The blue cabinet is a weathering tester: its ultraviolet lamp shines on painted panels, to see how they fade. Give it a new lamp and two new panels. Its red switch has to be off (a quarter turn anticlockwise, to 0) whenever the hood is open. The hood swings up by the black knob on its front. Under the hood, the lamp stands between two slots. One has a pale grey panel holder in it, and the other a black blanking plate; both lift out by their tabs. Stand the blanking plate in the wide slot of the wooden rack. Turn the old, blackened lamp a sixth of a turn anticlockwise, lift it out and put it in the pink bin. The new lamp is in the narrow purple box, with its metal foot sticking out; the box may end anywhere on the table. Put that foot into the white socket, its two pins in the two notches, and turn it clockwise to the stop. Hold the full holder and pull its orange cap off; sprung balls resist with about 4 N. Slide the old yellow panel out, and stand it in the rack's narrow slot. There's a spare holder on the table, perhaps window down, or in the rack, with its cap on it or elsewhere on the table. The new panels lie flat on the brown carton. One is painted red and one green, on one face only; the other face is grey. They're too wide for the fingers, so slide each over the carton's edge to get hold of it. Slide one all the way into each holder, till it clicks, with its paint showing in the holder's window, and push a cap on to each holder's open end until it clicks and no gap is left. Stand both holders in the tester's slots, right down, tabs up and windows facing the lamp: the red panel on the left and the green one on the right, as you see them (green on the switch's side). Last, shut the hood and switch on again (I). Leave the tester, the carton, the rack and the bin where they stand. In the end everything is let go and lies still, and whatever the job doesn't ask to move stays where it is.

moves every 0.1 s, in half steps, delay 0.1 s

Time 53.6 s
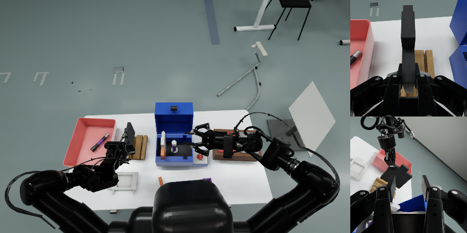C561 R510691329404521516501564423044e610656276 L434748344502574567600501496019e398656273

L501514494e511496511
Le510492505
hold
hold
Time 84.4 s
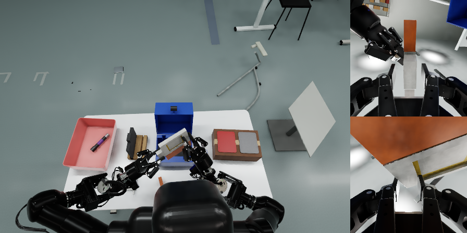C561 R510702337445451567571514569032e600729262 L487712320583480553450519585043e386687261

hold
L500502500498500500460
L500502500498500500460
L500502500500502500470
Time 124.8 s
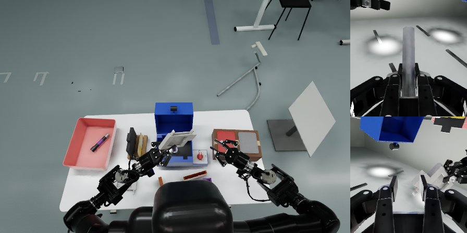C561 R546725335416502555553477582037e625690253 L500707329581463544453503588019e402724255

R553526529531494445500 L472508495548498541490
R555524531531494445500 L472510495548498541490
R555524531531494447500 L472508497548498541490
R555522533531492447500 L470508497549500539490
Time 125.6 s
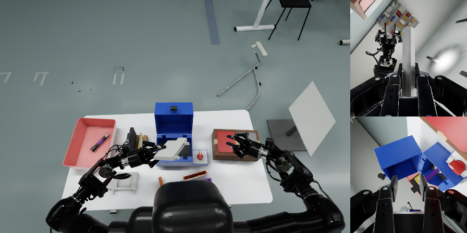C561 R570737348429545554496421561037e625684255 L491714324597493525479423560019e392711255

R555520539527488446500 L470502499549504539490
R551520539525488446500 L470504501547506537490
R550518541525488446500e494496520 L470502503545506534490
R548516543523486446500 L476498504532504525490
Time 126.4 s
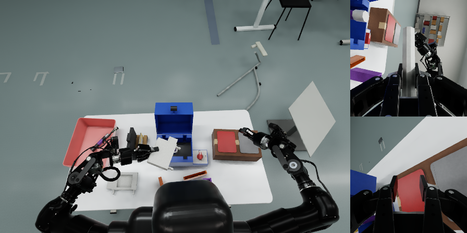C561 R594744364469569565423441526037e623684261 L482719324595521522518403515019e388704253

R541526538517486443500 L500494502e496488504
R535526537517486445500 L500494502e496488504
R533530533517486445500 L498496502
R526542527515488451500 L498496502
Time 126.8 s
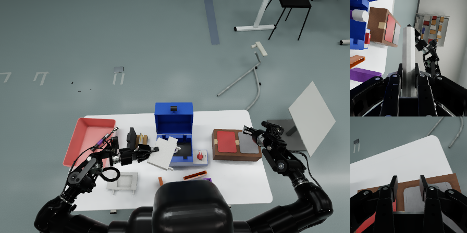C561 R603748372492568573403477511038e622687265 L482719324595521522518403515019e388703253

R518554520512490459500 L500496502
R507560509504494476500 L500496502
R500558500499498494500e488516517 L500496502
R498532500e493504511 L500496502
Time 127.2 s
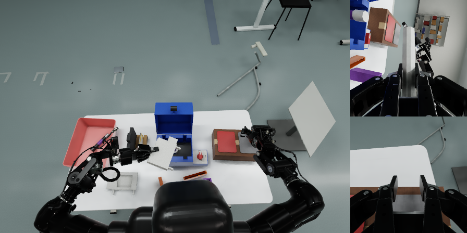C561 R607757376504563578400500505038e620692269 L482719324595521522518403515019e387703253

R498510500 L500496502
R498498502 L498496502
hold
hold
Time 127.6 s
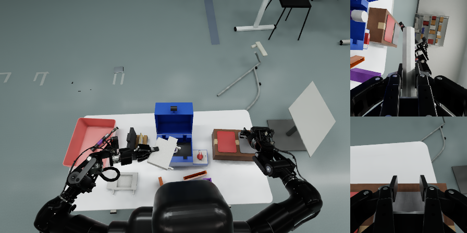C561 R607760376504563577400500505038e619693270 L482718324595521522518403515019e387702254

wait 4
R500506502
R502512502
R500512502
R500512498
R500514498
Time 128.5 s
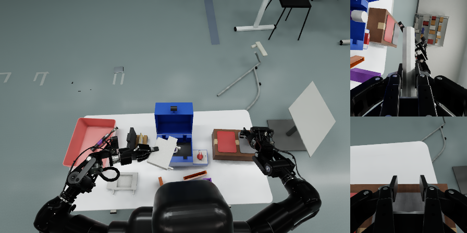C561 R607761376504563578400500505038e618693271 L482718324595521522518403515019e387702253

R500516498
R500514498
R500514498
R500514498
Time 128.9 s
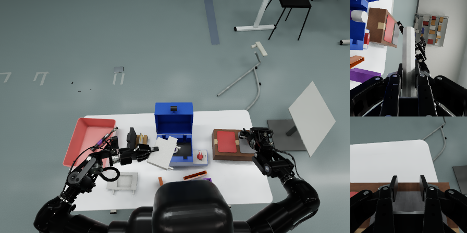C561 R607762376504563578400500505038e618694271 L482718324595521522518403515019e387702253

R498516498
R498516496
R499518494
R500500500500500500500
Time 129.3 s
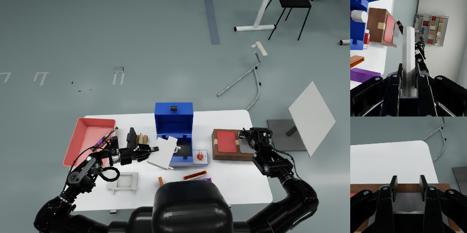C561 R607763377504562578400500505038e618695271 L482718324595521522518403515019e387702253

R500500500
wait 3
R500500500
R499500492
R500500484
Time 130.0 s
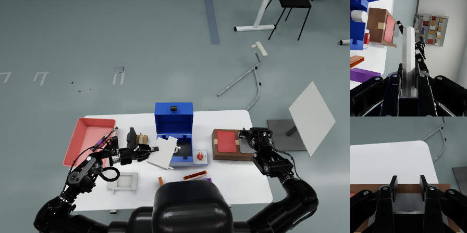C561 R607763377504562578400500505038e618695271 L482718324595521522518403515019e387702253

R501500466
R502500458
R501502466
R501504472
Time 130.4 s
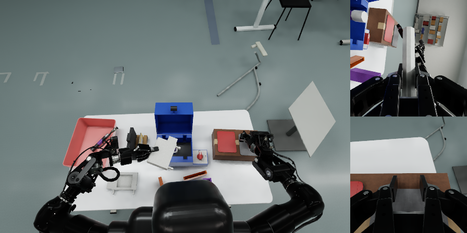C561 R606763371504562579400500505038e620693267 L482718324595521522518403515019e387702253

R500504474
R500504474
R500504478
R502506480
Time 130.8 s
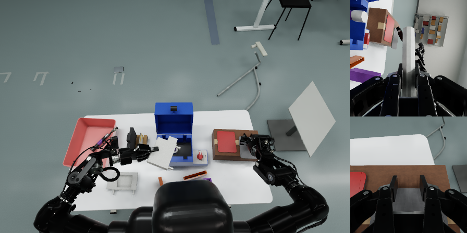C561 R606762367504562579400500505038e622691265 L482718324595521522518403515019e387702253

R502506484
R502506484
R502506482
R502506482
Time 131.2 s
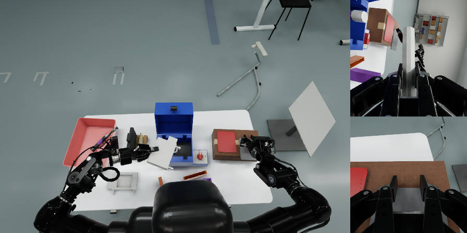C561 R606762365504561579400500505038e622690263 L482718324595521522518403515019e387702253

R501508486
R501508492
R501508494
R503508494
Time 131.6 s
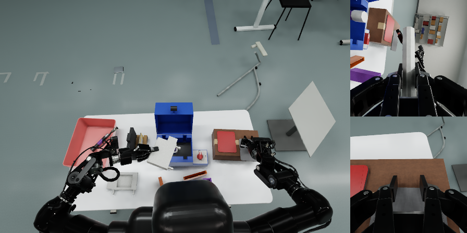C561 R606762364504561579400500505038e623690262 L482718324595521522518403515019e387702253

R503508492
R501508492
R501508494
R501508494
R503508494
R501508494
R501506494
R501506494
R501508494
R501508494
R503506494
R503508494
R501508494
R501506494
R501506494
R501508494
R501508494
R503506494
R503506494
R501508494
R501508494
R502488498
R502470502
R472456499513502509500
R440450494525504516500
R415472464526504527500
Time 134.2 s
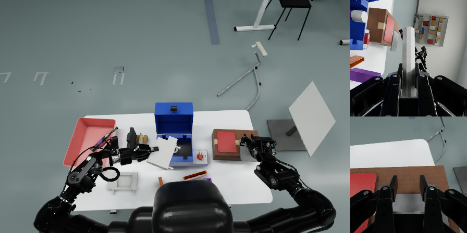C561 R602756363502557582400496506038e623688261 L482718324595521522518403515019e387702253

R406480451527504535500
R410494429522502544506
R415496420519502552506
R438504416511504557505
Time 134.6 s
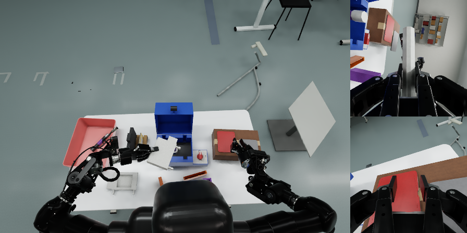C561 R585750353491538592406467505041e624691255 L482718324595521522518403515019e387702253

R450506415506504561500
R471512421504506561500
R485518428502508562500
R508526434500512562505
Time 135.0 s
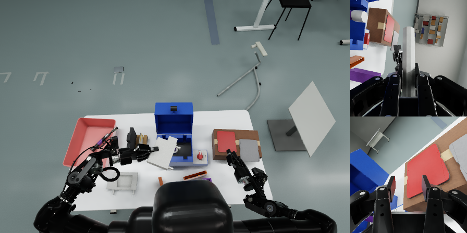C561 R576751338480528594426433504044e625695247 L482718324595521522518403515019e387702253

R518532437498512560505
R540536437497518558500e480534418
R560540437495522556500e472532409
R586536444495528548500
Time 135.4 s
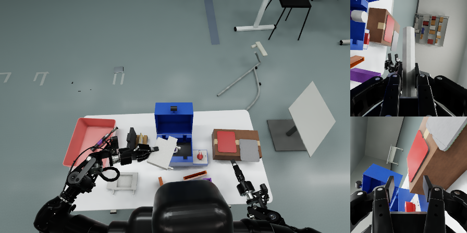C561 R581759323478517596470405510048e621704230 L482718324595521522518403515019e387702253

R601530451498530538500
R611524472506536525500e413558395
R614524489511542515500
R571514513509528507500
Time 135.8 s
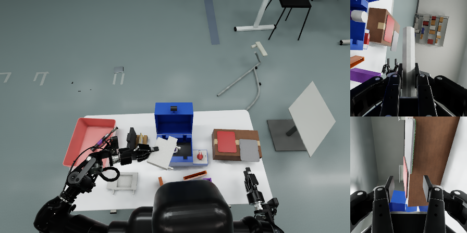C561 R601765315495512599497401512048e609712211 L482718324595521522518403515019e387702253

R527508533506510501500e464544503
R505498529e474530502
R507498509
hold
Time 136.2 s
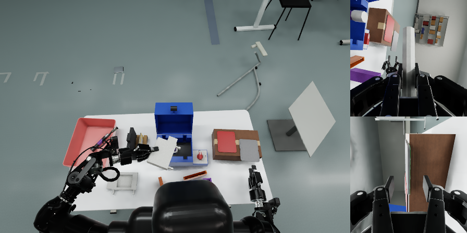C561 R607767319503508600499400508048e602720209 L482718324595521522518403515019e387702253

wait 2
R497494506492504501500
R495488510484506502500
R492482497490504501517
R494488483498502500517e479494472
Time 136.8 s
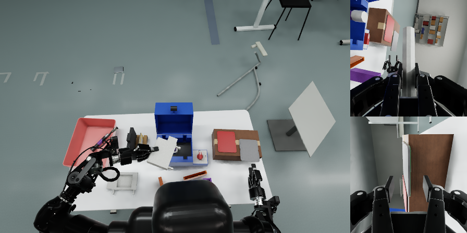C561 R606766320506515599501401514051e602719208 L482718324595521522518403515019e387702253

R498498498498502500510e477510486
R504500520
R502494520
R501496506
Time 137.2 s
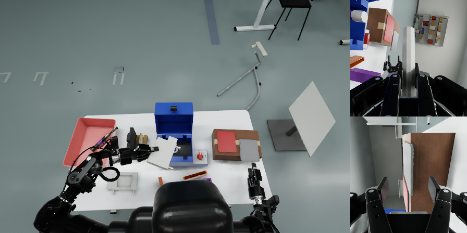C561 R606765321507516598501401516064e600719206 L482718324595521522518403515019e387702253

hold
hold
R503500514
R503500528
R502496538
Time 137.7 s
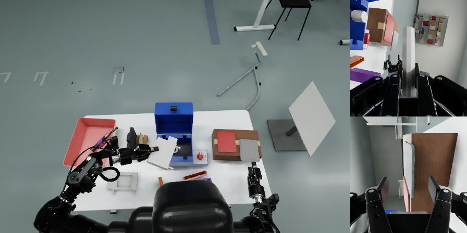C561 R606765323507516598501401516064e600721208 L482718324595521522518403515019e387702253

R502498542
R502498540
R501498536
R500500520
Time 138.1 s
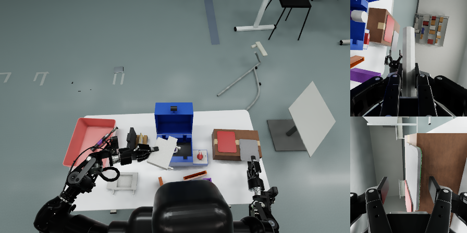C561 R607764331508516598501401516064e601724213 L482718324595521522518403515019e387702253

R499500506
R498502500500500500460
R498500500500500500460
R498500500500500500460
